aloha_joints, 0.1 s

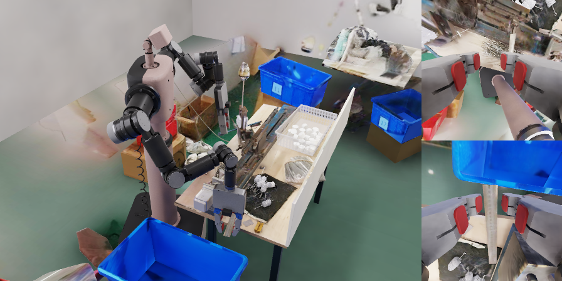R joints -63 81 -124 85 22 -104 -45, 415 -411 -1, -1 -1 -100, -97 24 0, 50. L joints -133 -107 147 -113 -36 133 -80, 358 144 210, 14 -15 -98, -15 -98 13, 55. Camera 457 -1623 1346, -8 82 -56, 99 10 0
[-2.330, -1.873, 2.571, -1.976, -0.622, 2.320, -1.404, 0.51, -1.091, 1.412, -2.156, 1.484, 0.386, -1.808, -0.788, 0.47]

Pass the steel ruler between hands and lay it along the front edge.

[-2.330, -1.873, 2.571, -1.976, -0.622, 2.320, -1.404, 0.50, -1.102, 1.409, -2.155, 1.494, 0.381, -1.801, -0.787, 0.47]
